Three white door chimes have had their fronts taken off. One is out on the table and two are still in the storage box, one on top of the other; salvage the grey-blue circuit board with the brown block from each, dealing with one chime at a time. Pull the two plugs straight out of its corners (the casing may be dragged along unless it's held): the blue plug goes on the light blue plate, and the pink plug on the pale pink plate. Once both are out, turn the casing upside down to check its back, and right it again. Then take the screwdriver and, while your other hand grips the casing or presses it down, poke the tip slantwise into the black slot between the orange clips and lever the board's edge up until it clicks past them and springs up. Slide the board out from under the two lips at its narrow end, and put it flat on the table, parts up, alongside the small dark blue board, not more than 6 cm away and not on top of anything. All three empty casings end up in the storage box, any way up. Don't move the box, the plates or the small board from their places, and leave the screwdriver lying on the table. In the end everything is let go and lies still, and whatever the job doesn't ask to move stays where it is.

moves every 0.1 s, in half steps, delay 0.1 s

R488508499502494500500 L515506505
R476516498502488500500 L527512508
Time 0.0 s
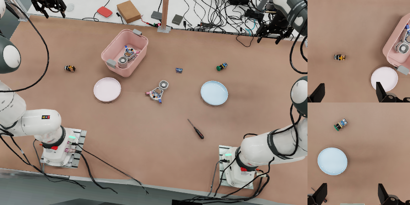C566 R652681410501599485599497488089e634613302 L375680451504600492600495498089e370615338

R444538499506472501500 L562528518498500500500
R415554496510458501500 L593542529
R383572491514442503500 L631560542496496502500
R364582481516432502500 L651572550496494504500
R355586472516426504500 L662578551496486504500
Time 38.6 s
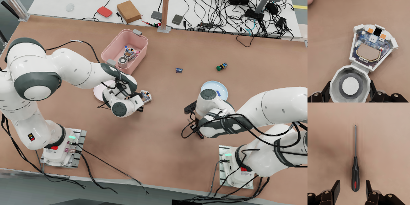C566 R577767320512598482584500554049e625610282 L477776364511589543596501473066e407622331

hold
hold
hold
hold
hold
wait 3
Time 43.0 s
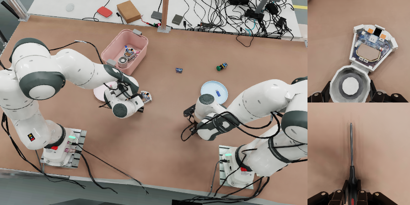C566 R577778320511598483584500554019e615613294 L477779364511589544596501474066e409623332

R476450567498454498490
R459450600498434500490
R443468638496412500490
R433486659494398499490
R428506672493390495490
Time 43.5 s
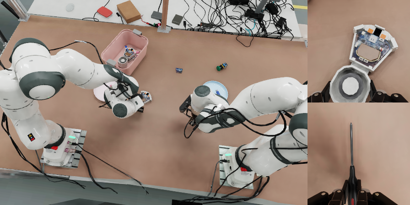C566 R573768335515598492560498580019e618612292 L477779364511589544596501474066e409623332

R422528674491386493490
R420542674489386491490
R418548674489386491490
R418550674491386491490
R418548674491386491490
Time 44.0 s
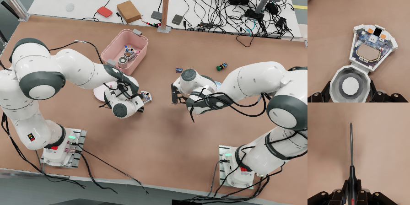C566 R562766367518598506491496600019e610617305 L477779364511589544596501474066e409623332

R422550656493396493490
R427556638493408493490
R437564598493432495490
R446572567492450497490
R457574536492470499490
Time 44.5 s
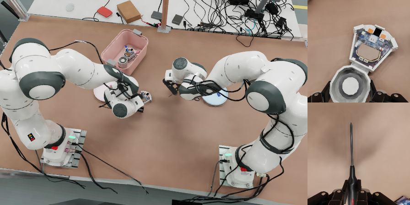C566 R553768394516597516438497579019e604626319 L477779364511589544596501474066e409623332

R465570517492482501490
R471560507494488501490
R474550504494492501490
R478542502494492501490
R478536502494494501490
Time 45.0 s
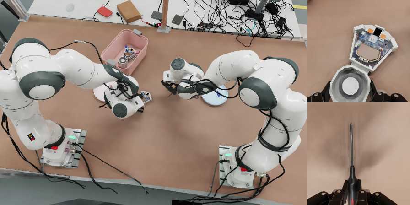C566 R551774397515597517432498573019e601630324 L477779364511589544596501474066e409623332

R480536502494494501490
R480536502494494501490
R480536502494494501531
R482536500494496501531
R488530499496498500531
R492522499496498500522
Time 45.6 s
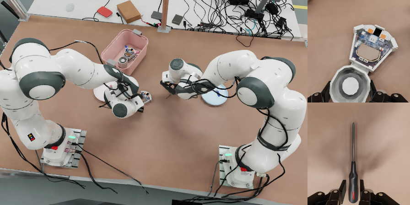C566 R549776398515598516430499572034e600632325 L477779364511589544596501474066e409623332

R498510498498500500509
hold
R502492496
R502492496
R503492494
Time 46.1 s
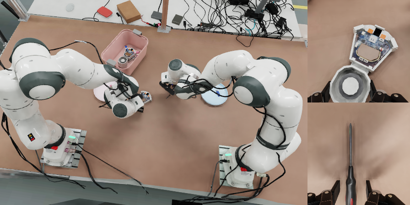C566 R548779398514598515430500571049e599634328 L477779364511589544596501474066e409623332

R503492494
R503492494
R503492494
R503492494
R503494494
R508492495494500505500
R512490497489500509500
R516486502476498522500
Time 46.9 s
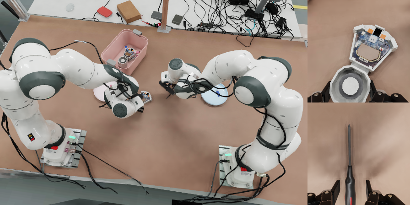C566 R547778398514598514430499572049e599634327 L477779364511589544596501474066e409623332

R521482510465498533500
R525482514450498549500
R528482517441500558500
R520486520443500560500
R502496526445500557500
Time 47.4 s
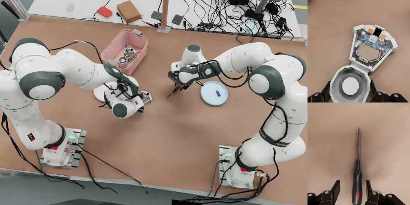C566 R552774397487598486430501571049e615634334 L478779364511589544596501474066e409623332

R486512525458502546500
R472522521465502537500
R465526515478500524500
R467522511487500513500
R473516511493500507500
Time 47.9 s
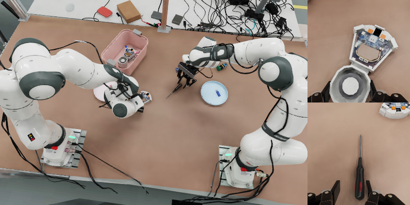C566 R554772399465587465430500571049e629640343 L478779364511589544596501474066e410623332

R481510510496500504500
R487508511
R491510511
R491512509
R493514507
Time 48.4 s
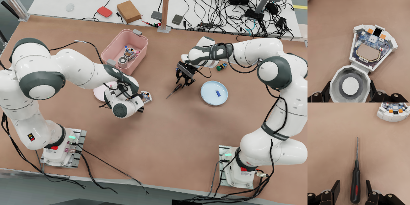C566 R552772399463586464430500571049e629642344 L478779364511589544596501474066e410623332

R494512505
R496506502
hold
hold
R504496500
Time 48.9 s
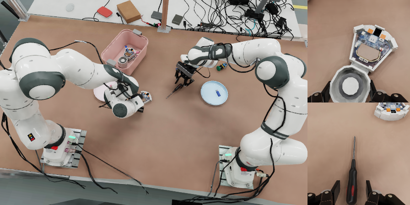C566 R551774401462584463430500572049e629645346 L478779364511589544596501474066e409623332

R506496497
R506496497
R506496497
R506496497
R506496497
R506496497
R506498497
R506498497
R506498497
R506500495
R506502495
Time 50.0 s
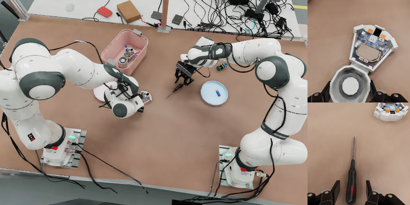C566 R551774401462585463430500571049e629645346 L478779364511589544596501474066e409623332

R506504495
R506504495
R504502498
hold
hold
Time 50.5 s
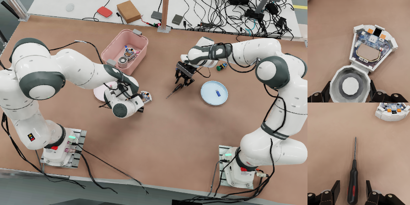C566 R551774400462585463430500571049e629645346 L478779364511589544596501474066e409623332

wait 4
R500506502
R500512500500502500500
R500520500
R498528500
R496528500
R492528503
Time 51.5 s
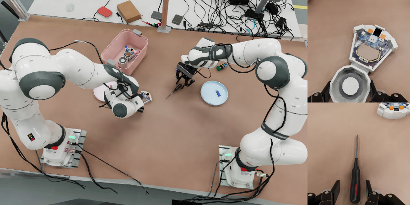C566 R553775400463585463430501571049e629644345 L478779364511589544596501474066e409623332

R488524503
R486520505
R486518505
R487518507
R489518507
R489518507
R489516507
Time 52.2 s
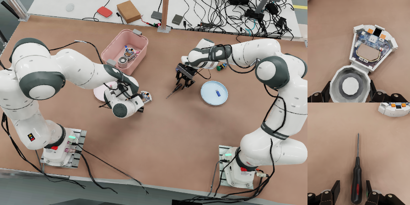C566 R553777399463586463430501572049e629645346 L478779364511589544596501474066e409623332

R489512507
R491504509
R493498511
R497496508500502502460
R498494504500502500460
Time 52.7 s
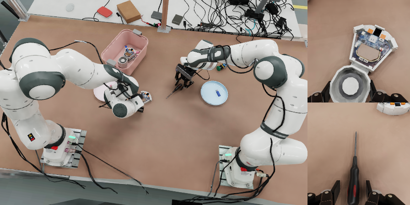C566 R551779400462585463431500572049e629647347 L478779364511589544596501474066e409623332

R500496498498500500460
R502496496498500500467
R501498494498500500478
R501498494498500500478
R501498494498500500478
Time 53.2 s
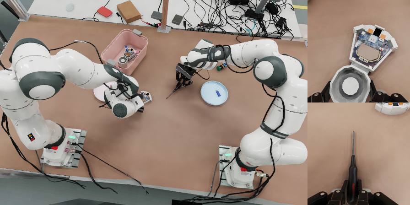C566 R551779401462585464431500572021e629647347 L478779364511589544596501474066e409623332

R502498496
R502498496
R500498498
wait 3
R500486500
R500472500
R486444503505500493490
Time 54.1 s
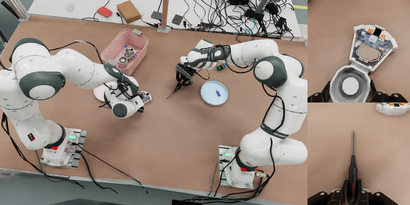C566 R551779400462585463430500572021e628646347 L477779364511589544596501474066e409623332

R474414506513500487490
R445386511528498473490
R425368515540496458490
R395364516555494445490
R375366520564494436490
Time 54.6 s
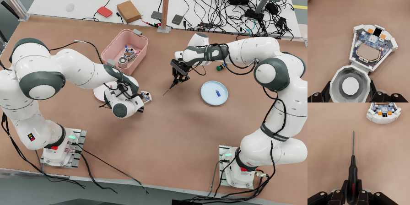C566 R543765403473592472430501572021e622640341 L477779364511589544596501474066e409623332

R377386522565494440490
R385406521557494448490
R416444522543496462490
R444476523532498473490
R468504523519500484490
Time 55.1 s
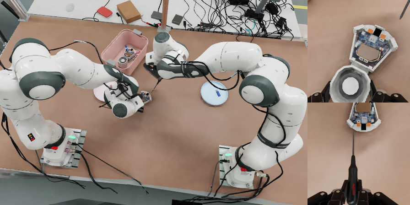C566 R520746402507600507428501569021e601633328 L477779364511589544596501474066e409623332

R480520520509500493490
R485524515506500495490
R487520513
R485512511
R483504510
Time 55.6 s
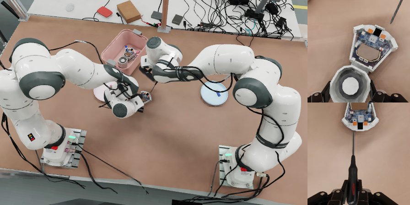C566 R517749402512599511428501570021e597636327 L477779364511589544596501474066e409623332

R485500511
R487498513
R489498513
R489498513
R489498513
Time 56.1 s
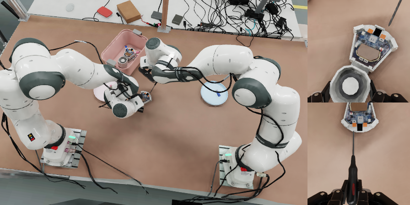C566 R517750402512599511428501570021e596636328 L477779364511589544596501474066e409623332

R489498511
R493500507
R496502504
hold
hold
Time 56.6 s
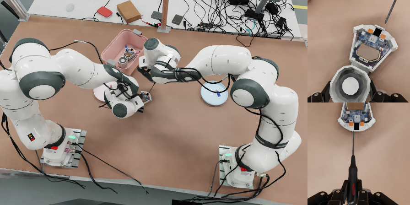C566 R515749403513598513428500569021e595637328 L477779364511589544596501474066e409623332

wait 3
R498498498
R496498496
R491500495500502504490
R487504491
R487508489
R487512487
R489512487
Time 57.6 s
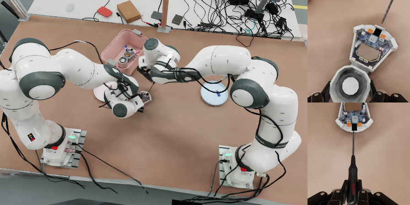C566 R514750403512598514428499570021e595637328 L477779364511589544596501474066e409623332

R493512491
R495510494
R498506496
R498504496
hold
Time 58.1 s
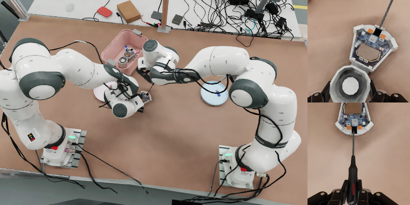C566 R513751402512598513429499570021e594638328 L477779364511589544596501474066e409623332

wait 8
R502502498
R502506498502500500490
R502510498
R502514496504500498490
R502514496
R497516494504500496490
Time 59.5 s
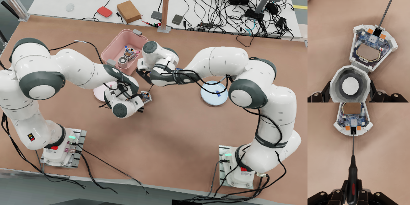C566 R512753402512598514429498570021e593638328 L477779364511589544596501474066e409623332

R497516494
R495516492
R493516493
R493516495
R495514494
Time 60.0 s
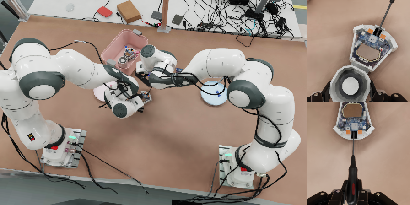C566 R511756400513598515429499570021e592640328 L477779364511589544596501474066e409623332

R498510498
R498508500
R500504504
R502502504
R503500506
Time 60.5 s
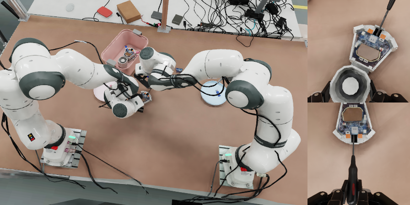C566 R510757398513598515428499570021e591640328 L477778364511589544596501474066e409623332

R503500506
R505500506
R505502508500500502490
R505504508496500504490
R505506506493500509490
R506510501487500511490
R508514501481500516490
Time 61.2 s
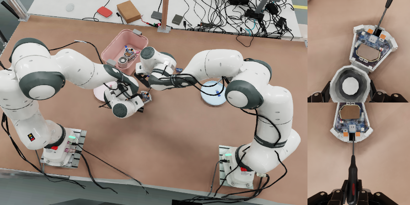C566 R510758400512598516429497570021e592641329 L477778364511589544596501474066e409623332

R512516501478498518490
R510516501476498520490
R510516501476496520490
R510516501476496520490
R510516499476496520490
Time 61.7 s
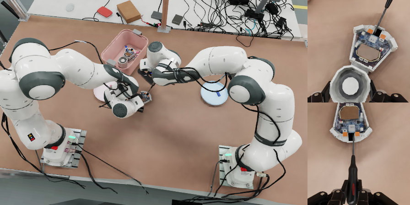C566 R511760402502600506430498571021e596641333 L477778364511589544596501474066e409623332

R510516499476496520490
R508518499476496520490
R508518499476496520490
R506518499478496520490
R502518502478496520490
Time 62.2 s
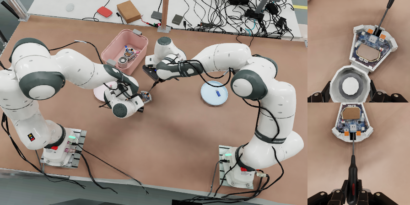C566 R514763403492600494430499571021e601644338 L477778364511589544596501474066e409623332

R500518502478496520490
R500520502478496520490
R498514500481496516490
R498516500483496516490
R498516500483496516490
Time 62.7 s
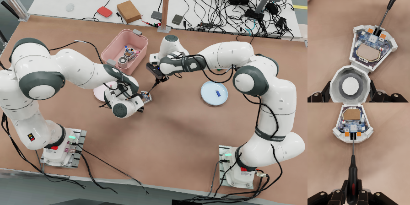C566 R515766404484598486430499572021e605647342 L478778364512589544596501474066e409623332

R500518500481496516490
R500518500481496516490
R498514500483496514490
R498510498485496511490
R496504498489496509490
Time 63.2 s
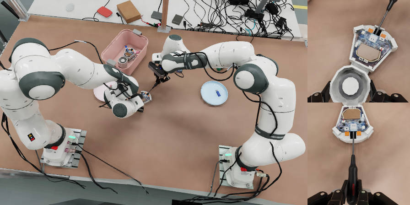C566 R516769404478595480430499572021e607650345 L478778364512589544596501474066e409623332

R496500496491496509490
R496496496493496507490
R494494497493496507490
R494494497493496507490
R494494497493496507490
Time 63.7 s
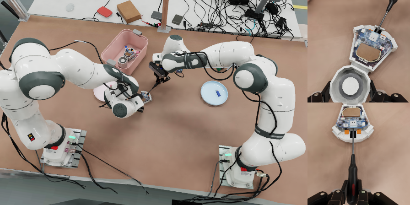C566 R516770404477595478430500572021e608651346 L478778364512589544596501474066e409623332

R494494497493496507490
R494492499495498507490
R494494499
R496496498
R498498496
